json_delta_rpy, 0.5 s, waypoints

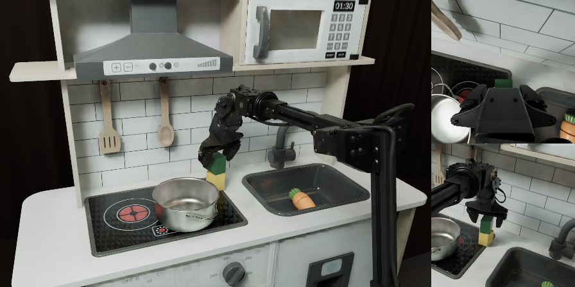R 422 41 134, 43 8 -90, 20 -98 1, 50. Camera -212 340 457, 84 -39 -39, -41 -91 3

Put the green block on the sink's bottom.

{"arm": {"position": {"x": -0.5, "y": 0.0, "z": -1.1}, "rotation": {"roll": 0.2, "pitch": -0.1, "yaw": 0.0}, "grip": 0.20}}
